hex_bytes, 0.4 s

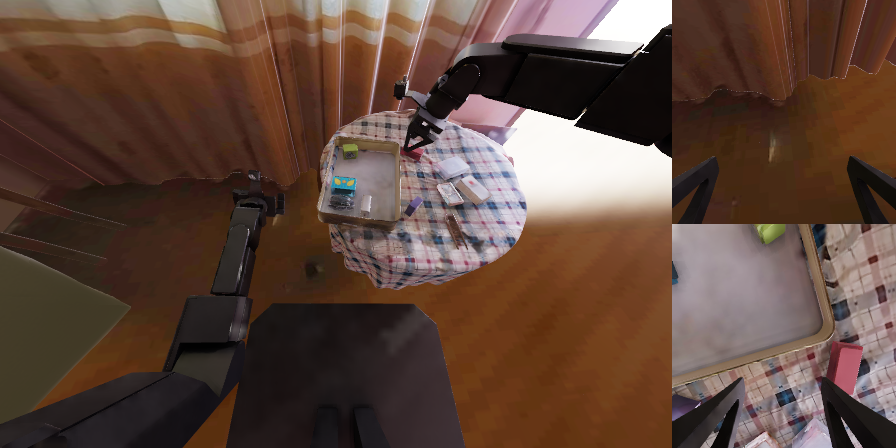R 199 320 437, -25 96 13, 44 -1 90, 58. L -237 500 398, -8 51 86, 99 14 1, 99. Base. Camera 418, 0 87 50, 100 0 0

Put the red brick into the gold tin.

743A487F27C28278D26BB80080080080080080001D800800800
